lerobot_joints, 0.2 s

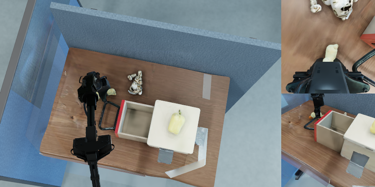R joints 22 46 -21 -14 62 84, 422 130 19, 8 -17 -98, -83 -55 3, 19. Camera 100 -92 1372, 25 7 -97, 26 -97 0
{"j1.pos": 21.7, "j2.pos": 46.5, "j3.pos": -21.0, "j4.pos": -13.8, "j5.pos": 62.3, "j6.pos": 83.9, "grip.pos": 38}

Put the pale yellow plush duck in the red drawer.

{"j1.pos": 21.8, "j2.pos": 46.1, "j3.pos": -21.0, "j4.pos": -13.7, "j5.pos": 62.7, "j6.pos": 83.9, "grip.pos": 0}
